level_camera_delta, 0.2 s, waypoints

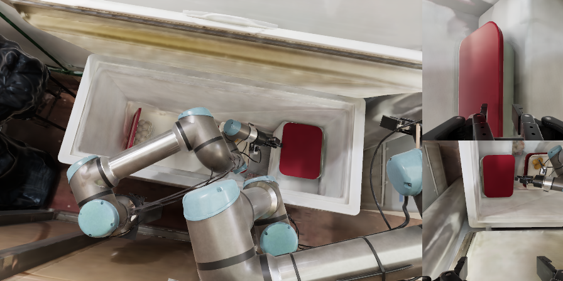R 500 701 204, 8 88 46, -98 0 18, 87. L 344 1393 279, 83 53 -18, -52 85 8, 36. Camera 1748, 0 98 21, 100 0 0

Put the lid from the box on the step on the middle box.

L524515492500500500497
